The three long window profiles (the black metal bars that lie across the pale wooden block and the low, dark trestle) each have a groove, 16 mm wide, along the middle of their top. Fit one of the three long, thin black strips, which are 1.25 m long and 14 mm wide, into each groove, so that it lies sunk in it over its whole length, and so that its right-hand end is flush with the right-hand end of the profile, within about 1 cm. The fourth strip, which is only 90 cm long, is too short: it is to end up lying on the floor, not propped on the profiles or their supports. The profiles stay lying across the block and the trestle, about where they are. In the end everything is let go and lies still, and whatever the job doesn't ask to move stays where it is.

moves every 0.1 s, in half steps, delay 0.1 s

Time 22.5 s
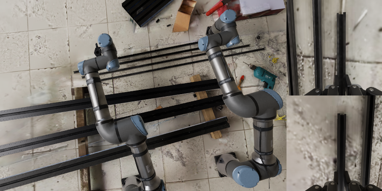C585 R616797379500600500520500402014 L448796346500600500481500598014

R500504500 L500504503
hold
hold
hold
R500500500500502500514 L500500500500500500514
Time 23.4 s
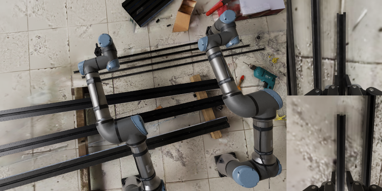C585 R616798379500600500519500402027 L448797346500600500481500598027

hold
hold
L500494500
L500494500
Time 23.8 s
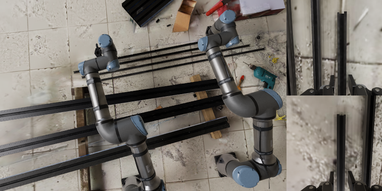C585 R616798379500600500519500402027 L448798346500600500481500598027

L500496500
hold
hold
R502488499 L500488500
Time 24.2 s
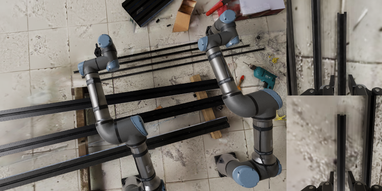C585 R616798379500600500519500402027 L448797346500600501481500598027

R506476498 L500478500
R506476498 L502478499
R514468499 L502472499
R522464498 L505470496
R523470500 L505474496
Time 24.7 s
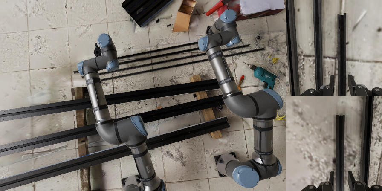C585 R616796379500600499520499402027 L448795346500600500481500598027

R530472499 L506476495
R534476499 L507482492
R530480497 L507488492
R536484497 L507492492
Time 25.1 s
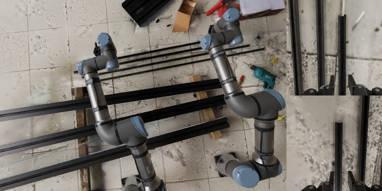C585 R619793379500600499520499402027 L448791346500600501481500598027

R540488496 L509494493
R545490496 L511496491
R548490496 L510496490
R550492496 L511498489
